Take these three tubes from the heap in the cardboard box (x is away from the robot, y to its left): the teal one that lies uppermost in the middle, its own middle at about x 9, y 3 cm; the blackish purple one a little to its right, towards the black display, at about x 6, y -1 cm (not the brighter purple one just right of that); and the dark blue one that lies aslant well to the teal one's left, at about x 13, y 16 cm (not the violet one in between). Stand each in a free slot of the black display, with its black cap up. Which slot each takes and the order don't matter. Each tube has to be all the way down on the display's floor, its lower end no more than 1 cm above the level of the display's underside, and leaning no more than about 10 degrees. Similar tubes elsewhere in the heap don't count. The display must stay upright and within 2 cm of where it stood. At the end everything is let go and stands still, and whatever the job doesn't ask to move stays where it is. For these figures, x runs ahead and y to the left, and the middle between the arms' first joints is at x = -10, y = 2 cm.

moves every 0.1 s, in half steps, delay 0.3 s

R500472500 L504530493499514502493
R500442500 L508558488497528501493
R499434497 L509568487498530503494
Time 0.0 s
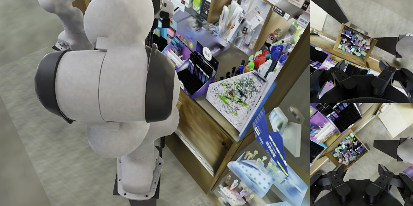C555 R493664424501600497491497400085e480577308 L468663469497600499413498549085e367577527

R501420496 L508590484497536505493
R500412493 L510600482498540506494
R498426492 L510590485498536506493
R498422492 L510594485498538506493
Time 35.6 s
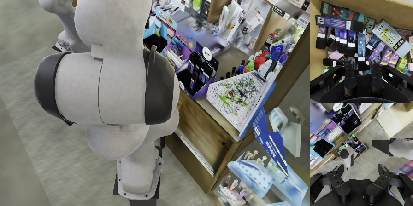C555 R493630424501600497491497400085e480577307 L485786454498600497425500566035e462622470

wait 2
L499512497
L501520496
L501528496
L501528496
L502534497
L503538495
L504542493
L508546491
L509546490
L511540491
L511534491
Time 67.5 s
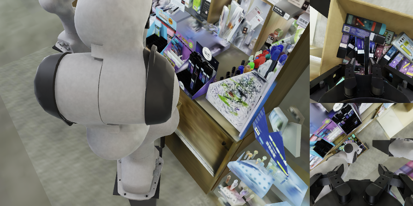C555 R493630424501600497491497400085e480577307 L492787439494599490422501563035e463624471

L506498506
L501500513
L497502519
L492502523
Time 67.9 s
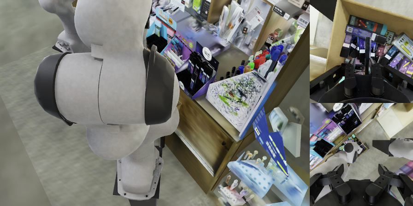C555 R493630424501600497491497400085e480577307 L493785438494599490422501563035e463623470

L494500520
L497500515
L502498511
L503498509
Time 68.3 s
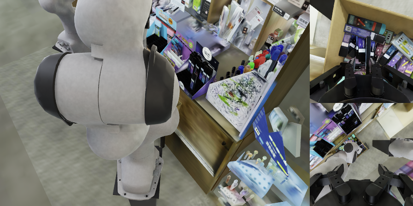C555 R493630424501600497491497400085e480577307 L492785439494599491422501563035e462623470

L503498509
L503500509
L503500509
L503500507
hold
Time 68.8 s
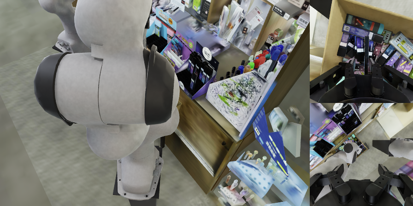C555 R493630424501600497491497400085e480577307 L492785440493599491422500563035e462622471

hold
hold
L498500496
L498500496
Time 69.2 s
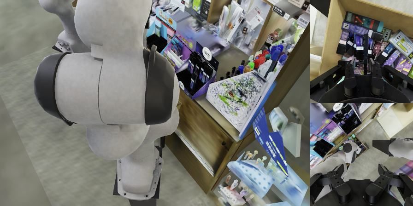C555 R493630424501600497491497400085e480577307 L492785441493599491422500562035e463622471

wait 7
L497500505505500496500
L493500507509500494500
L491500510514500490500
L489500512515498488500
L493506507512496489500
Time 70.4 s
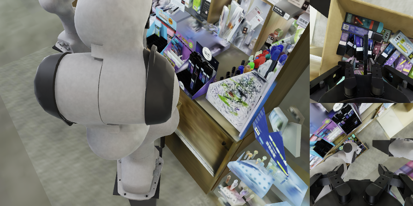C555 R493630424501600497491497400085e480577307 L492785441493599491422500563035e463622471

L497512505507494493500
L501514506503494495500
L506520506502492497500
L507526507502492497500
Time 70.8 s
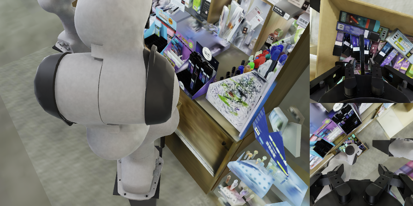C555 R493630424501600497491497400085e480577307 L490785442497600497424499565035e459622465

L507532504502492497500
L507532504502492497500
L508530503502492497500
L509526501502494497500
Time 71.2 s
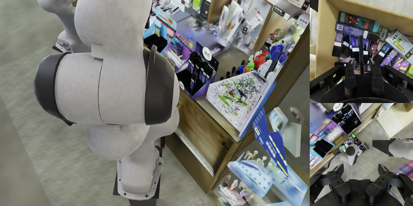C555 R493630424501600497491497400085e480577307 L489785442497600498424499565035e458622464

L512524501501494496500
L513522499501494496500
L513522499501494496500
L510522500501494498500
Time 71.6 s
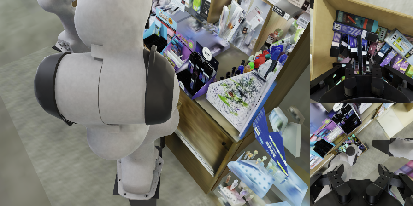C555 R493630424501600497491497400085e480577307 L489786443497600498424499565035e458623464

L509518497
L506512494
L503504495
L501498496
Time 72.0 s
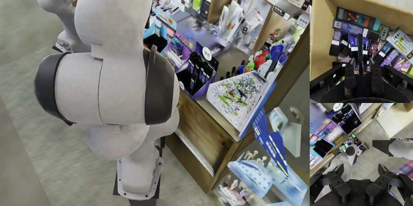C555 R493630424501600497491497400085e480577307 L489788443498600498423500563035e459624464

L498494499
L499494502
L498494503
L498494503
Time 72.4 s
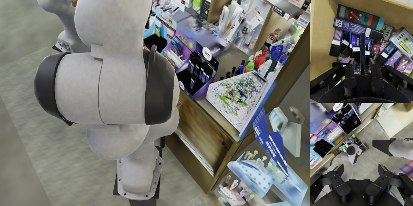C555 R493630424501600497491497400085e480577307 L490790442498600498422500563035e459626463

L498494503
L497494501
L497494501
L497494501
L497494501
L497494501
L497494501
L496494502
L496496502
L496498502
L496498502
hold
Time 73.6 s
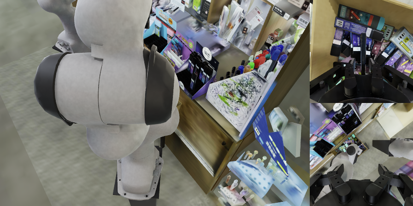C555 R493630424501600497491497400085e480577307 L491790442499600498422500563035e459626463

hold
L500500500500500500465
L500502500500500500465
L500502500500500500466
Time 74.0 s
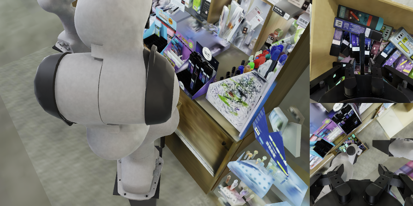C555 R493630424501600497491497400085e480577307 L490789443498600499422500563035e459626463

L500502500500500500481
L500502500500500500489
L500502500500500500489
L500502500500500500489
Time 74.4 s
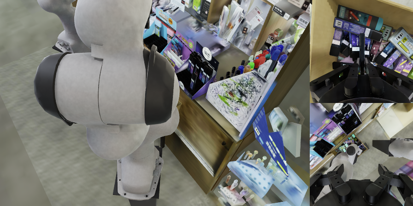C555 R493630424501600497491497400085e480577307 L490789443498600499422500563010e459625463

hold
L500484500
L500468500
L499452502
L498442503
L486450517512508508490
L474464531523514516490
L466480543534522521490
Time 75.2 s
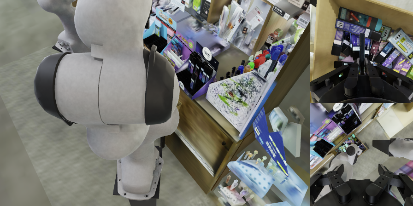C555 R493630424501600497491497400085e480577307 L490786442498600498422500563010e458623463

L463492545538526523490
L465500541539528521490
L469508539538528523490
L480512537538528523490
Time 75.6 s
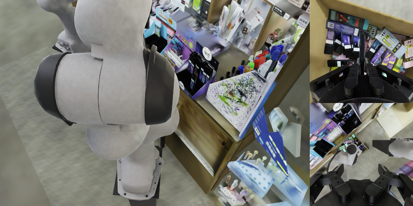C555 R493630424501600497491497400085e480577307 L486781448488599509427485567010e452617461

L489520534539528524490
L500530529540530522490
L508538524540530522490
L513544521540530522490
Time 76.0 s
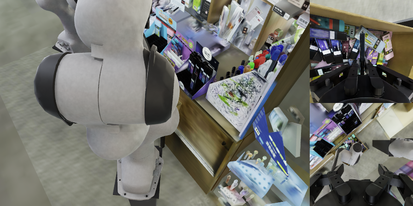C555 R493630424501600497491497400085e480577307 L478779454478594528438465570010e446616455

L515548517540532522490
L518550517540532522490
L519550515540532522490
L520552509529526515490
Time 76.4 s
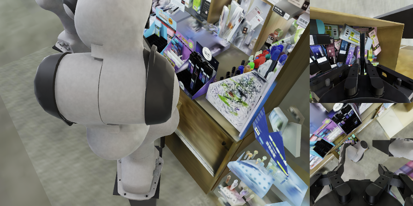C555 R493630424501600497491497400085e480577307 L474779459468580551457440568010e444623449

L522552503517518507490
L522546503508514503490
L522538503504510501490
L522534503502508501490
